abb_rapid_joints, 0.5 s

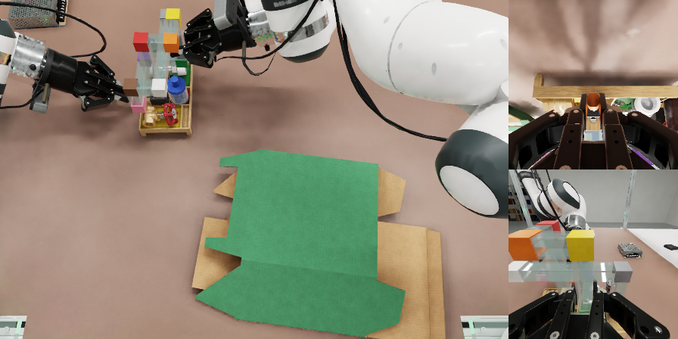R joints 45 60 -9 -65 100 131 -118, 596 150 142, 1 93 -37, 100 -1 0, 24. L joints -3 33 -7 -120 -76 132 -36, 537 272 54, 2 -78 -62, 100 3 0, 16. Camera 20 -6 834, 40 -1 -92, -1 -100 1
T_ROB_R: MoveAbsJ [45.2,60.0,-9.1,-65.5,100.1,131.0,-118.5], vmax, fine, tool0;
T_ROB_R: g_MoveTo 24.4;
T_ROB_L: MoveAbsJ [-2.8,32.5,-7.0,-120.4,-76.4,131.7,-36.1], vmax, fine, tool0;
T_ROB_L: g_MoveTo 15.7;

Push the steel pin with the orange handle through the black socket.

T_ROB_R: MoveAbsJ [45.0,62.3,-8.8,-63.7,101.4,131.0,-120.6], vmax, fine, tool0;
T_ROB_R: g_MoveTo 0.0;
T_ROB_L: g_MoveTo 0.0;
